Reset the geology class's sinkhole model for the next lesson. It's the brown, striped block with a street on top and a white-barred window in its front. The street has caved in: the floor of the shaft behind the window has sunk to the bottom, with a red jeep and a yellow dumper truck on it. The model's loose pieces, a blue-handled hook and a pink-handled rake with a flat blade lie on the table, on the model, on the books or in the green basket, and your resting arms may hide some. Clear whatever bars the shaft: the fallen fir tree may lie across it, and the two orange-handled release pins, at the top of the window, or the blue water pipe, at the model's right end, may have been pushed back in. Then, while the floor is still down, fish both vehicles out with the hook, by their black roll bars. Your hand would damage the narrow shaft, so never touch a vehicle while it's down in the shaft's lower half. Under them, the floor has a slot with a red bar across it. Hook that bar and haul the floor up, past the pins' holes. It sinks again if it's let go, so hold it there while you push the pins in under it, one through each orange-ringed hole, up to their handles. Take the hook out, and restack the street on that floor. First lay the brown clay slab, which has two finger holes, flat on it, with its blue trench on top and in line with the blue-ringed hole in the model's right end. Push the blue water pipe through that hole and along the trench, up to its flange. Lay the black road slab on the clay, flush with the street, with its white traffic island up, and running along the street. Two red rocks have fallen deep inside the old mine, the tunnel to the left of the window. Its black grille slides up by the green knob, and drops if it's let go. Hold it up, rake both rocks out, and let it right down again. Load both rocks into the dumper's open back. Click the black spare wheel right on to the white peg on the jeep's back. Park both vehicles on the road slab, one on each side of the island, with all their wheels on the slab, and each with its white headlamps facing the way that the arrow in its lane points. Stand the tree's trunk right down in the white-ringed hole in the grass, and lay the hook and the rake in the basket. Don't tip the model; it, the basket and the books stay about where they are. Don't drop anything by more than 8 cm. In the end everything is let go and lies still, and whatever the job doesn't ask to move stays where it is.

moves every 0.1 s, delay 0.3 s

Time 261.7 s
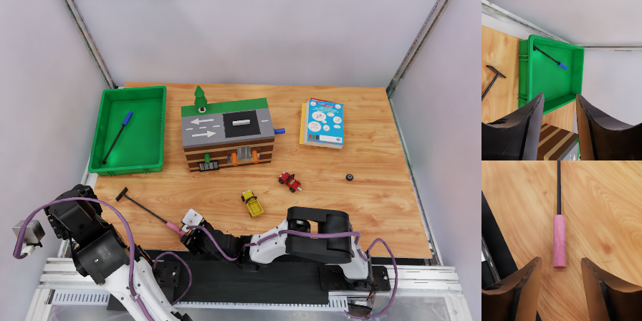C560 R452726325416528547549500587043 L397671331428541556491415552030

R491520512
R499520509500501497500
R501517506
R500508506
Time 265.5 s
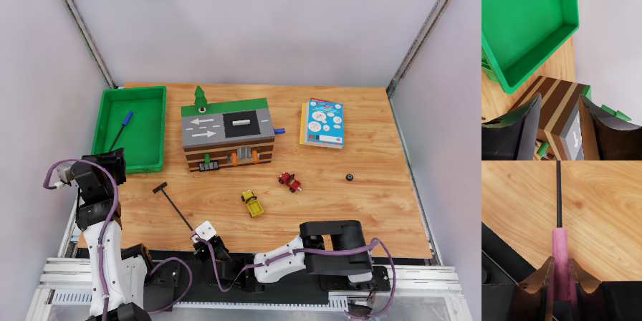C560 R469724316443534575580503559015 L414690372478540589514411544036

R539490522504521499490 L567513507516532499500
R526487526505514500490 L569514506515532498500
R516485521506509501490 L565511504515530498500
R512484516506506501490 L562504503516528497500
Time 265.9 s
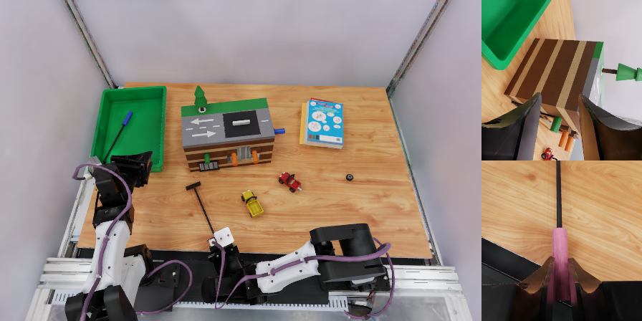C560 R483728316463539584592501540015 L432701375507533594522407531036

R511484509506504501490 L557497497517526497500
R511484507506504500490 L554489494519525497500
R511485506506504500490 L544486491518520497500
R511485506506504499490 L534485490515516497500
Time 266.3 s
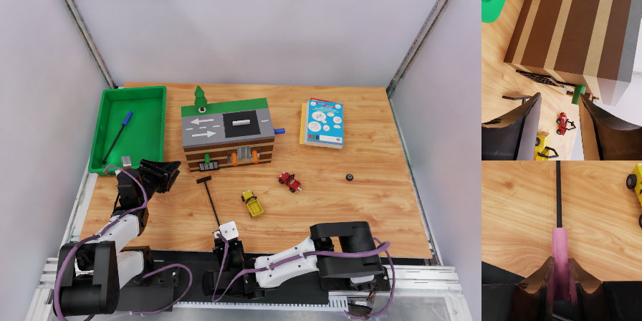C560 R484728320467539586594502535016 L451714374534532588526406524036

R511487506506503499490 L521483494513511497500
R509491504504502499490 L513482497511507498500
R507497502503502499490 L508486498508505498500
R504501501 L507490497505503499500
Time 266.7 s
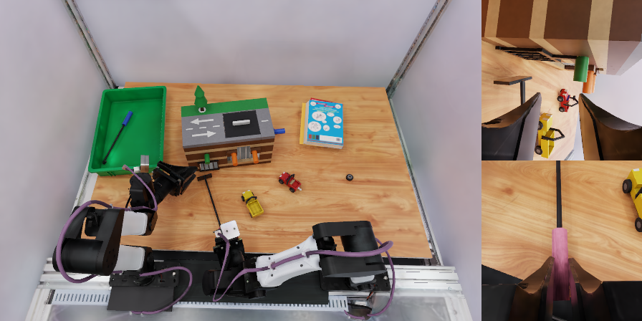C560 R485725321468536588594502533016 L461714372549523584526404511036

R502503499 L506493496504503499500
R499503498 L506495496503503499500
R498503498 L505495497502502499500
R498503498 L504496498
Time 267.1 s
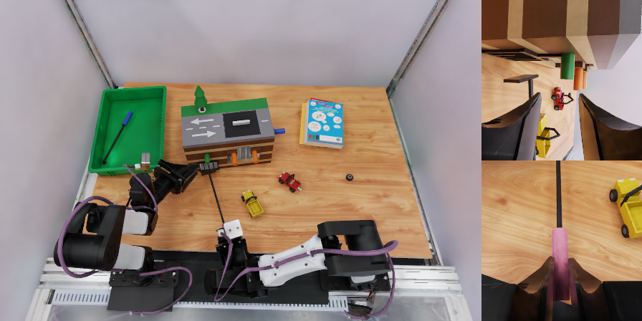C560 R487723322471534589595501531016 L462712372551519584526404506036

R498503498 L502498499
R498503499
R498503499
R499503500
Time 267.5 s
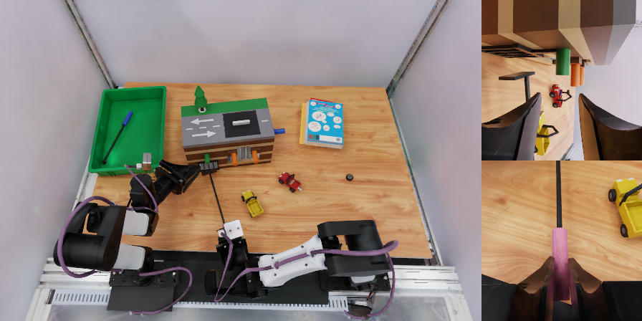C560 R487723322470534589595501531016 L463711371552517583526403504036

R499503500
R498502499
R498501499
hold
R498499500
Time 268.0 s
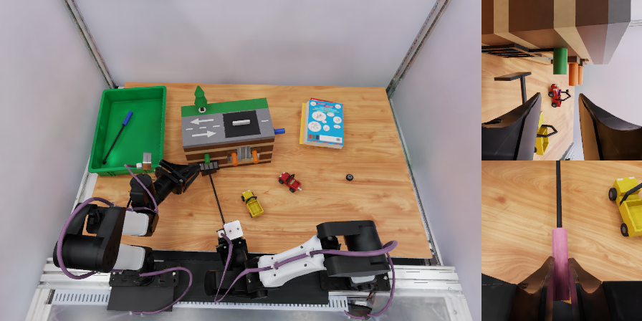C560 R487724321471534589595500531016 L463710371552516584525403503036

R498499500
R498499499
R498499499
R498499500
R498499500
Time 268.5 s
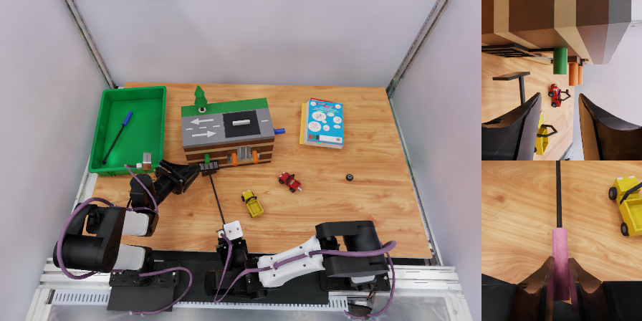C560 R487724321471534589595500531016 L463710371552517583525403503036

hold
hold
hold
L502500503
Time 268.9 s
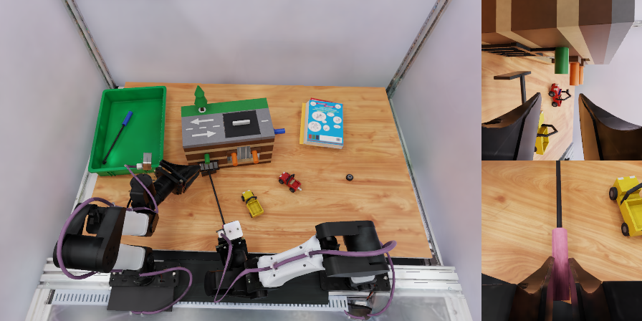C560 R487724321471534589595500531016 L463711371552517583525403504036

L503501505
L505501509
L507501512
L509496518503500500500
L509491525505499500500
L509489528507498500500
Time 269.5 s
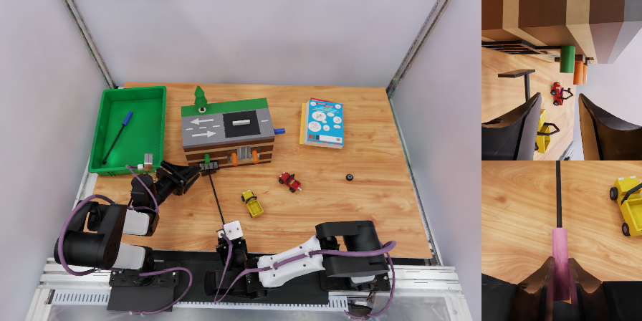C560 R487724321470534589595500531016 L464714370554521582525404508036

L509490529506497500500
L509492526506497500500
L508491526506497499500
L505490521506497499500
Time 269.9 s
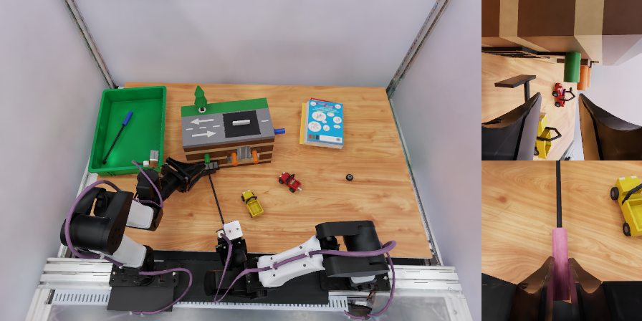C560 R487724321470534589595501531016 L468715375555521581526404507036

L502489518505497499500
L497489517505495500500
L496490517505495500500
L496490517505495500500
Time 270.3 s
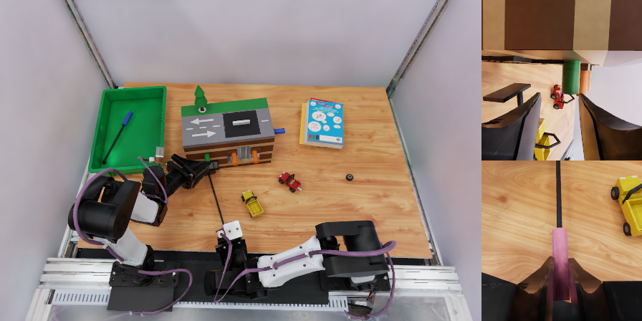C560 R487724321470534589595501532016 L471715377557520580525403506036

L496490517505495500500
L496489517505495500500
L496490516505495501500
L496490515505495501500
L498497505502497500500
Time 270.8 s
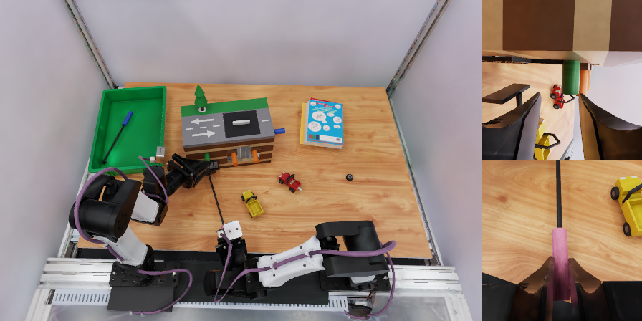C560 R487724321470534589595501532016 L471715377557520579525403506036

L499502498
L500503496
L501503495
L502503495
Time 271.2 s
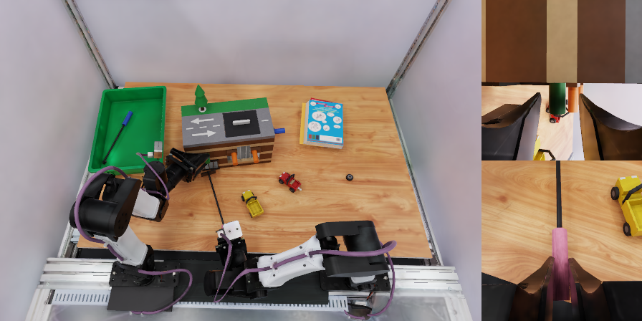C560 R487724321470534589595501532016 L469712382552516584525403503036

L501504495
L501504496
L501504496
L501504496
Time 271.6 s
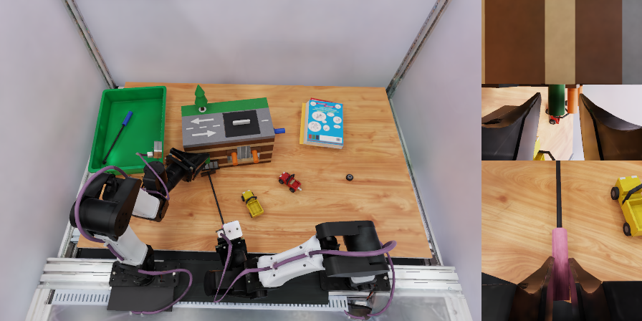C560 R487724321470534589595501532016 L469712382552515584525403502036

L501503497
L501502498
hold
hold
L501500499500501500464
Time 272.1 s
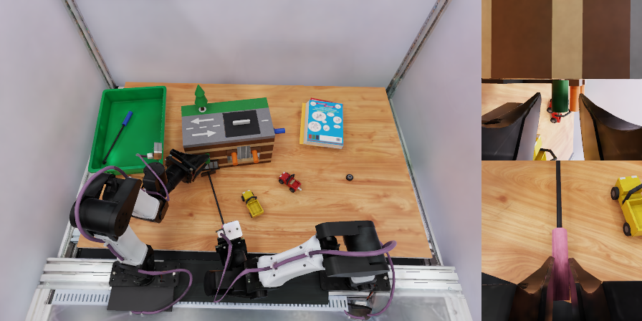C560 R487724321470534589595501532016 L469712382552516584525403503036

L501500499500501500464
L501500499500501500478
L501502499499501501484
L501502499499501501484
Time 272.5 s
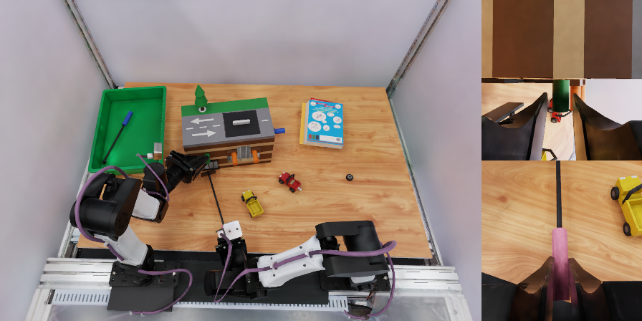C560 R487724321470534589595501532016 L469712382552516584524403503017

L501502499499501501484
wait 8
L501502500
hold
hold
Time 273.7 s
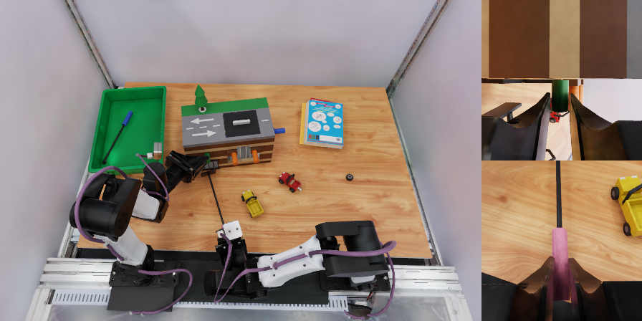C560 R487724321470534589595501532016 L469712382552516584525403503017

hold
R500500502 L501492499
R500500504 L500484499
R499500506 L501476499
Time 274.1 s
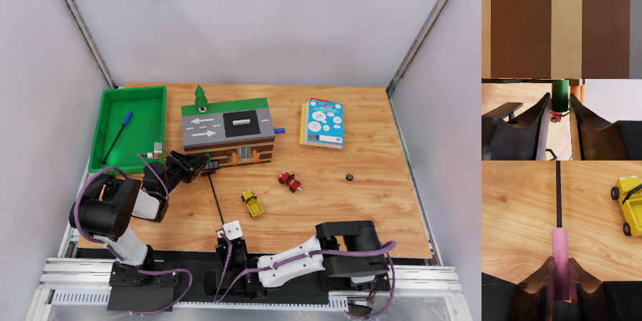C560 R487724321470534589595501532016 L469712382552517584526403503017

R499501507 L501473499
R500502509 L501473499
R501503509 L501472499
R502505508 L501478499
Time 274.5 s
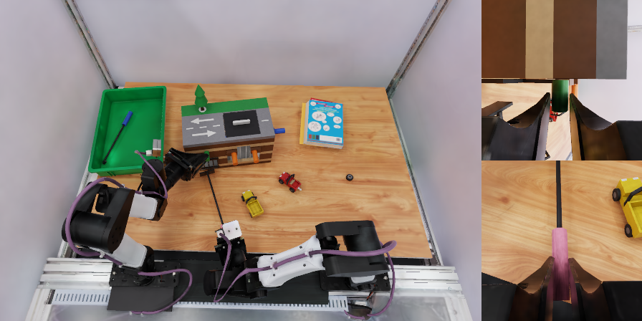C560 R486723322470534589595501532016 L469706382552517584526403503017

R503506507 L501483499
R505507505 L501491500
R506508503 L501496500
R507508501
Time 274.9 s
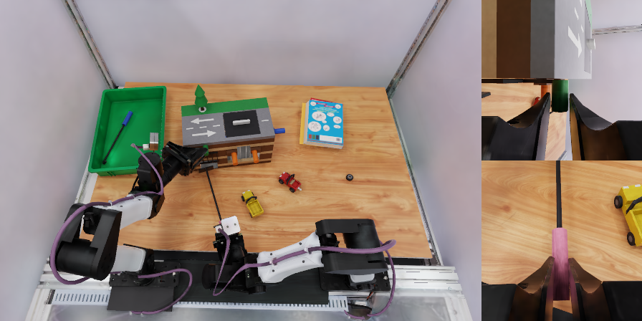C560 R484722324470533589595503531016 L469699382552517584526403503017

R508508500
R508509501
R508508501
R507507501
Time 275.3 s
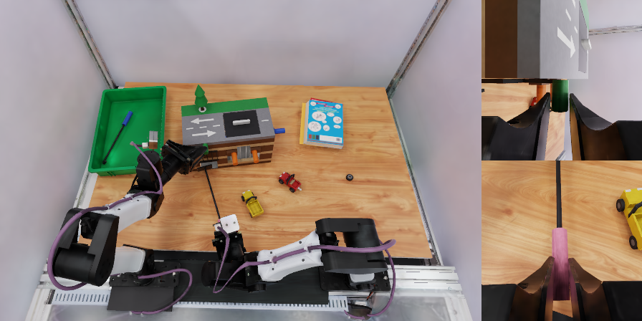C560 R484722325469533589595503532016 L469698382552517584526403503017

R504504500
hold
hold
hold
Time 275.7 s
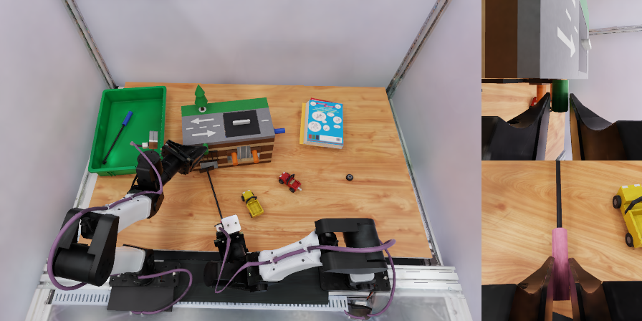C560 R486724325470534589595500532016 L469698382552517584526403503017

hold
R500500502
R500501504
R500501507501500500490
R499501508502501500490
R498501508
R497501507
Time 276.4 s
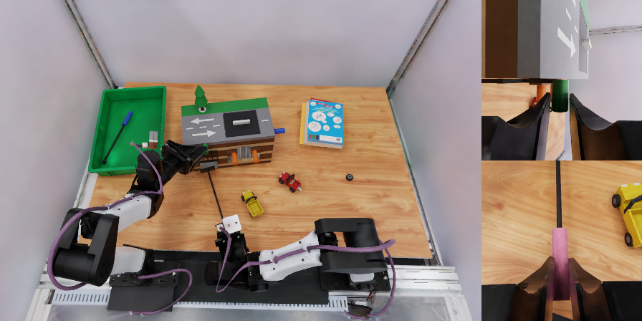C560 R486725326470534589595501532016 L469698382552517584526404503017

R499503507
R501504507
R504504505
R506504504
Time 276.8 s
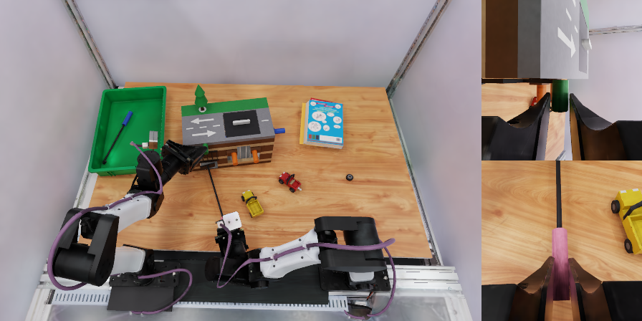C560 R486724328470533590595502531016 L469698382552517584526404503017

R507503503
R506501502
R503497504
R502496506
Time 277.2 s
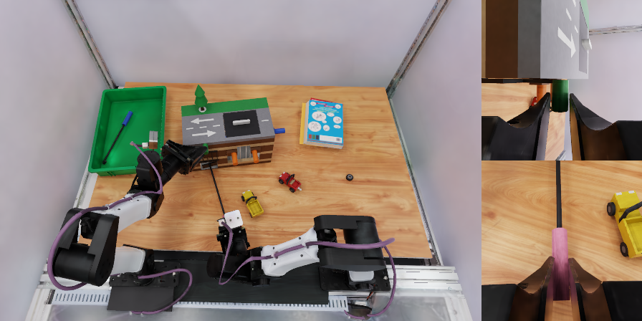C560 R488726330471533590595500531016 L469698382552517584526404503017

R501496507
R500497507
R499497507
R498497508
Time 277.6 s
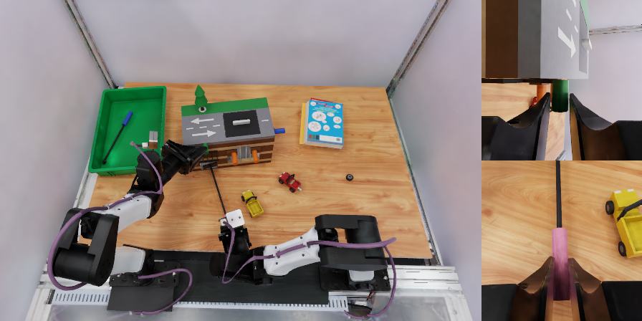C560 R488726330470534589595501532015 L469698382552517584526404503017

R497497508
R496498507
R496498505
R497499504
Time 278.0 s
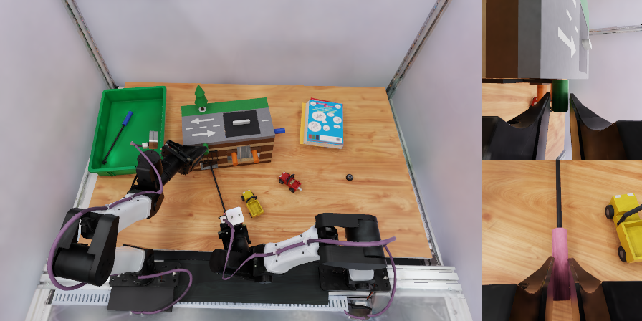C560 R488726332470534589595501532015 L469698382552517584526404503017

R497499503
R497499502
R497499502
R497499502
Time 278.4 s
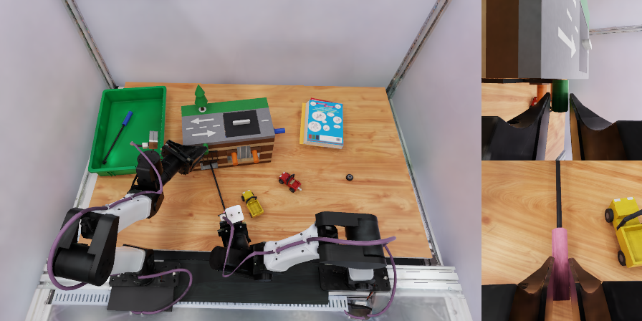C560 R487725333470533589595500532016 L469698382552517584526404504017

R497499502
R497499501
R497500501
R497500501
hold
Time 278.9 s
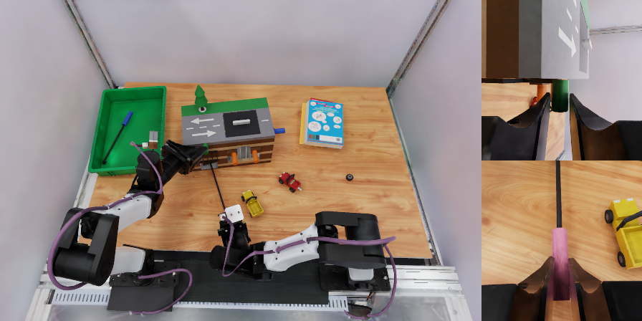C560 R487725333470533589595500532016 L469698382552517584526404504017

hold
hold
hold
hold
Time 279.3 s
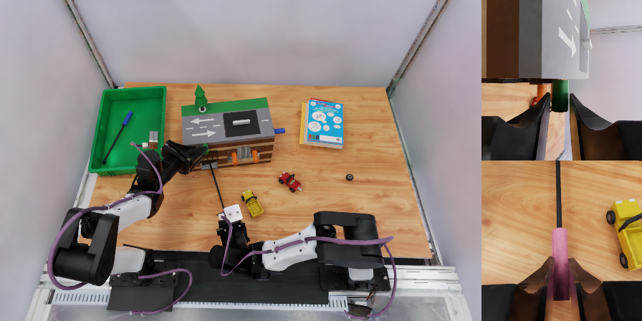C560 R487726333470533589595500532016 L469698382552517583526404504017

R499498503
R497496505501501499490
R494495510
R493495513500502499490
R493498517500503498490
R491500520500503498490
R490501521499503498490
